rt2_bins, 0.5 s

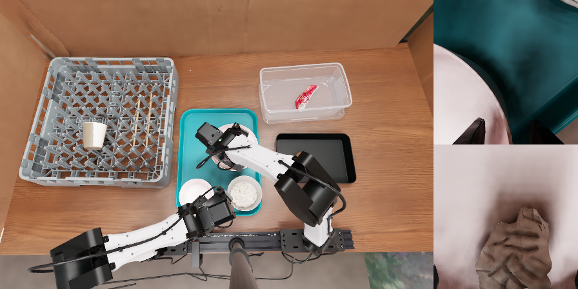R 292 7 49, 20 -5 -98, -53 -85 -7, 86. L 110 83 41, 30 -9 -95, -73 -66 -17, 31. Camera 38 30 914, 32 2 -95, -3 -100 -3

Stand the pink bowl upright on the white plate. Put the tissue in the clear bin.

0 128 129 121 128 128 128 20 128 128 128 128 128 128 169
